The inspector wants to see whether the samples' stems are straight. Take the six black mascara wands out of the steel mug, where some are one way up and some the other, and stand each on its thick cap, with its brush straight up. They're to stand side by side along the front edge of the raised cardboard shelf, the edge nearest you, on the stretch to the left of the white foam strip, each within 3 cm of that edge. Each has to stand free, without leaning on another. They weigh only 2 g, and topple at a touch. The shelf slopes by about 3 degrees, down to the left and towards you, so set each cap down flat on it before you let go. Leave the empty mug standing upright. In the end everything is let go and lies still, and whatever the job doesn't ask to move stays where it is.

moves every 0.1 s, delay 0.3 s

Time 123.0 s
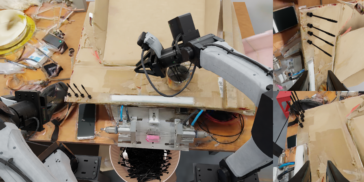C560 R495628352414551507518518597021 L433621318519574564503434575023

R528473507506502502500
R531472507505503502500
R539472510505504501500
R528475508506502502500
R526477509507502501500
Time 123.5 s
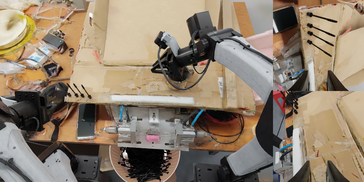C560 R510630353418557508527526593021 L433621318519574564503434575023

R526480508505502501500
R528482510504503501500
R524485510504502500500
R519488509503501500500
R512489507504500501500
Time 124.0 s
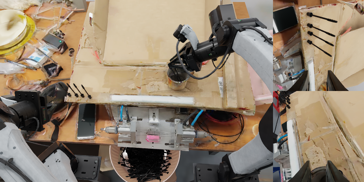C560 R524626355421560513535527590021 L433621318519574564503434575023

R506494507503499501500
R501498505501499501500
R500500505500499501500
R500499504500499501500
R500499505500499501500
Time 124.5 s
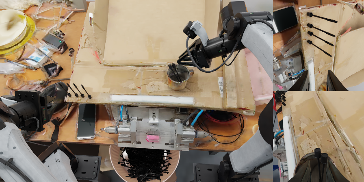C560 R530626357422562513537528589021 L433621318519574564503434575023

R500499505500499501500
R500499505
R500495504
R500493504
R500492503
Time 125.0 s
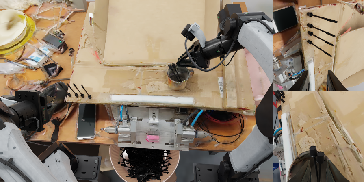C560 R530630358423563509536532588021 L433621318519574564503434575023

R500492503
R500492503
R500492503
R500492503
R500492503
R500494502
R500495501
R500496500
R500496500
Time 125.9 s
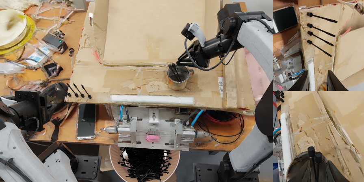C560 R530630359423563509536531588021 L433621318519574564503434575023

R500496500
R500496500
R500496500
R500496500
R499496500
R499497500
R499497500
R500498500
R500498500
hold
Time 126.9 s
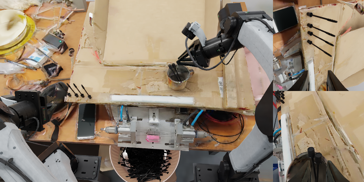C560 R530629359422562510535530588021 L433621318519574564503434575023

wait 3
R497499498503506496506
R495499497506512493506
R494500490506518490500
R492503485503521489500
R493509486501524489500
R497514489500526488500
R499516491500527488500
R502515494502528488500
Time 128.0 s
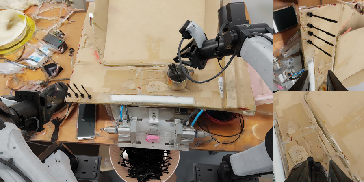C560 R528625359429563532548511587026 L433621318519574564503434575023

R504514495504529487500
R505513496505529487500
R507512497507530487500
R509511498508531488500
R511510498509531488500
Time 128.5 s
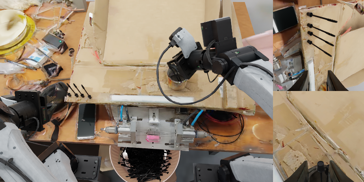C560 R523625356448567553569496573026 L433621318519574564503434575023

R512507499510531488500
R513505499512531487500
R513504499513531487500
R513506499513532487500
R512507500513532487500
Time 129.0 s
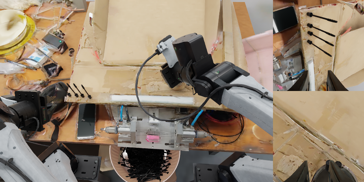C560 R519626353473566570583479552026 L433621318519574564503434575023

R512503499515531488500
R510494500517530489500
R507486500519529490500
R505484500521529491500
R506488504519524494500
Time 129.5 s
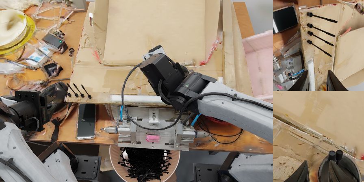C560 R518631351506560580587458525026 L433621318519574564503434575023

R507490508517518498500
R508491508514513499500
R507493507511510498500
R507497507508509497500
R507499507507508497500
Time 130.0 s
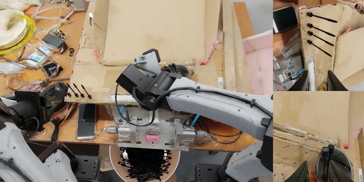C560 R519631352533548581584446498026 L433621318519574564503434575023

R507499507507507497500
R507497506507506497500
R506495504507505497500
R505493504507505498500
R505493503507504498500
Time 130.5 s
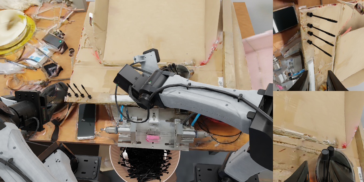C560 R520633353538546580583444493026 L433621318519574564503434575023

R505493503507504498500
R505494503506504498500
R505494503506504498500
R505494503506504498500
R505495503506504498500
R504495503506503498500
R504495503506503498500
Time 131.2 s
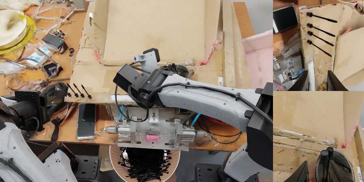C560 R520633354539545580582444491026 L433621318519574564503434575023

R505495502506503497500
R505495502506503497500
R504495502506503498500
R504495502506503498500
R505498505503503498500
R506501507500503499500
R507502509500504499500
R507503509500504498500
R506503508501504497500
R506502508502504497500
R507501508502504497500
R506499506503503497500
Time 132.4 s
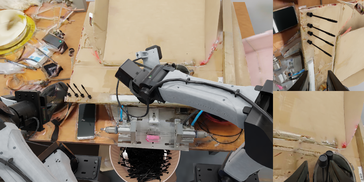C560 R522634356541548578583445490026 L433621318519574564503434575023

R505498505503503497500
R504498504503503497500
R503498504503502497500
R504498503504502497500
R503498503504502497500
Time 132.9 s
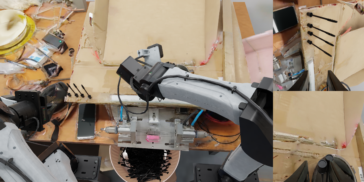C560 R523635358543549576583445489026 L433621318519574564503434575023

R503498502504502497500
R503498502504502497500
R504498502504502497500
R504498502504502497500
R504498502504502497500
R504498502504502497500
R504498502504502497500
R504498502503502497500
R504499501502502497500
R503501500
R502500500
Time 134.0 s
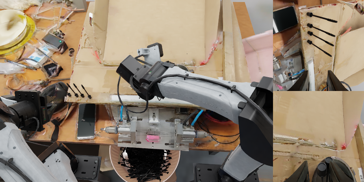C560 R523634358543548576583445488026 L433621318519574564503434575023

R502500500
hold
hold
hold
hold
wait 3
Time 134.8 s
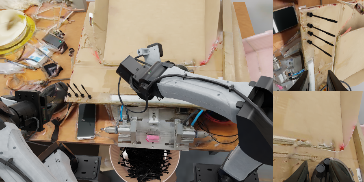C560 R523634359545546577581444487026 L433621318519574564503434575023

hold
hold
R500500500500500500481
R500500500500500500481
R500500500500500500492
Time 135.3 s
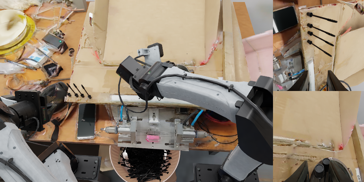C560 R524634359545546576581443486026 L433621318519574564503434575023

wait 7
R499498499500499501500
R499495499501499501500
R498492499501498502500
R498489499502498502500
R497484499503497503500
R495479499504496503500
R494472498504495501500
R494468499504495499500
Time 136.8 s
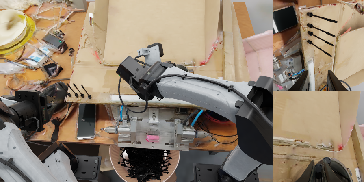C560 R524634359546545577581443485010 L433621318519574564503434575023

R493461499505494497500
R492455498505494496500
R492442494506492495500
R491432491508491495500
R493444491507492496500
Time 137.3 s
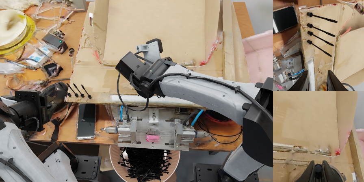C560 R523628360544543579581442487010 L433621318519574564503434575023

R496462493505495497500
R498480495503497497500
R497487495502497499500
R497488495502497500500
R497488495502497500500
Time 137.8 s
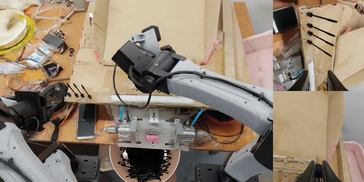C560 R521613359541537584578439489010 L433621318519574564503434575023

R497488495502498501500
R497488495502498501500
R496488495502498501500
R496488496503498502500
R496487496503498502500
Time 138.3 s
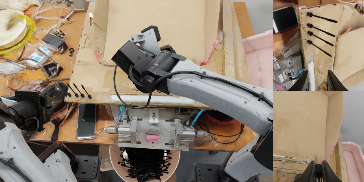C560 R521613359541536584577437489010 L433621318519574564503434575023

R496487496503498502500
R496487496503498502500
R491481497500498509500 L504498501504502501507
R486474497498499515500 L507497502507504502507
R480478499496500523500 L510495503510506502500
R475492501493500527500 L513496503511507501500
R473506501490500528500 L514495504512508501500
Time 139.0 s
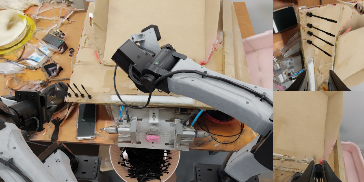C560 R521610358540538583578438491010 L433620318519573565503433574028

R474509501489500529500 L514495504513508501500
R475509499488501529500 L514495504513508501500
R478509498487503528500 L514494504513508502500
R478511497486504528500 L514494504513508502500
R478512496485505528500 L515495503512508501500
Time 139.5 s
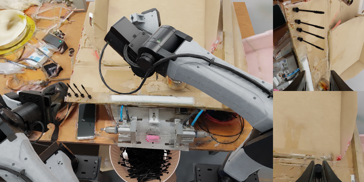C560 R514604358527555579593463494010 L437618319522564573510424564029

R479512495485505527500 L515496503511507499500
R479512494485505527500 L515496502510507499500
R479513493484505527500 L515496501510507498500
R479513492483506526500 L514497501509506498500
R479514491483506526500 L514497502510506499500
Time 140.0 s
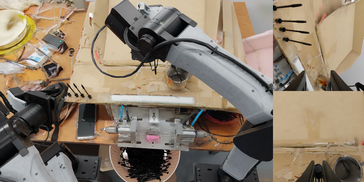C560 R508606357511572568599492492010 L441616321526552581520415548029

R478513491483506526500 L514497501509506498500
R479513490482506525500 L509501501506502497500
R479512490482506525500 L506502502506501498500
R478511491482505526500 L505502502506500499500
R477511491482505526500 L503502503506499500500
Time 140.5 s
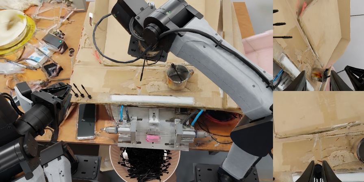C560 R503609354493584554596519482010 L447612322536538585527408529029

R479513489480505524500 L502502505507499500500
R481515486479505523500 L499502506507497500500
R481514487479505523500 L499502506508497501500
R481514487478505523500 L500500506508498501500
R481510488478505523500 L499500507509498502500
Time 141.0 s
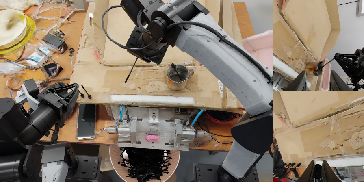C560 R497612353472588539585542468010 L453611323546526585529405513029

R482509488478504522500 L500500507509498502500
R482510489477504522500 L503499506510500502500
R482511489476504521500 L504499506510500502500
R482511490475504521500 L502499507510500503500
R482513491474503520500 L503499506510500504500
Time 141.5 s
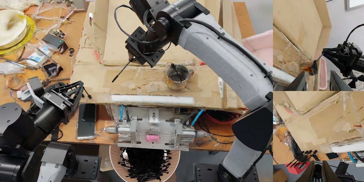C560 R491616352452584524568553450010 L457609324551515585530405498029

R483515492474502519500 L505502509506501505500
R484515492476502517500 L506504510501501505500
R486512491479501514500 L505507512498500505500
R491508491484500510500 L505508512497500505500
R494507492488499506500 L504505510498499504500
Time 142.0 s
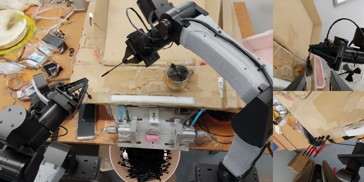C560 R486618352434574510550554433010 L460607326555505583530406485029

R497507494492498504500 L503504509498499504500
R498508495494498503500 L503502509498499504500
R498508496495498503500 L502500509499499504500
R499508496495498502500 L501496506501499503500
R499508496495498502500 L499492503503499502500
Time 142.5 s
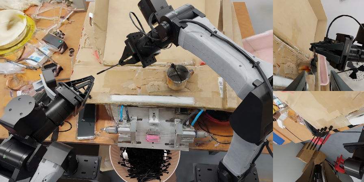C560 R483618351428569503545550425010 L463610329557512581534406491029

R499508496495498502500 L498490502504499501500
R499508496495499502500 L497490502504499501500
R499508496495499502500 L497491502503498501500
R499508496495498501500 L498492501503498502500
R499507496496498502500 L497492502503498501500
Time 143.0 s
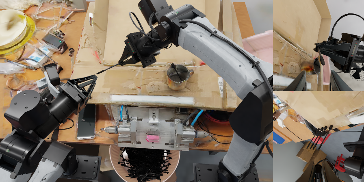C560 R483618351427569502544550425010 L464612331558516580535407493029

R499507497496498502500 L497492502503498501500
R499507497496498502500 L497492502503498501500
R499507497496498502500 L497492502503498501500
R499507497496498502500 L497492502503498501500
R499507497496498502500 L497492502503498501500
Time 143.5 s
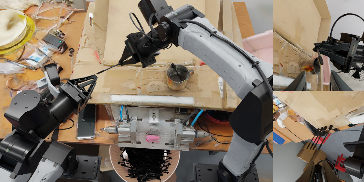C560 R483619351427569502544549425010 L464612331558516580535407493029

R499507497497498501500 L497492502503498501500
R499505497 L497492501503499501500
R500502498 L498493501
L499496500
L498497500
L498498500
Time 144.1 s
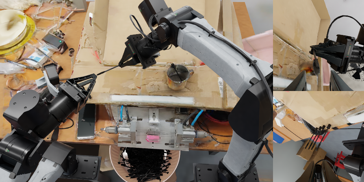C560 R483620350427568499544547424010 L464610331557515581536407491029

L498498500
L499498500
L499498500
L499498500
L499498500
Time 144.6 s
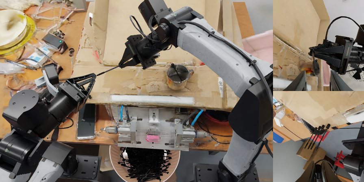C560 R483621350427568499544547423010 L464610331557514581536407491029

L499498500
L500498500
L500498499
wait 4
L504500498499502500500
L507501498498504501500
L508503501496504501500
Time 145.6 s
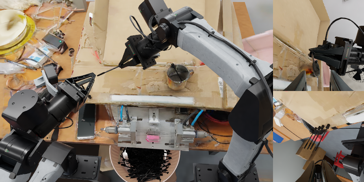C560 R483621350427568499545547424010 L463610331556514581537407491029

L510506503495504502500
L510507505493504503500
L510506506493503503500
L509505506494503502500
L508507504495502502500
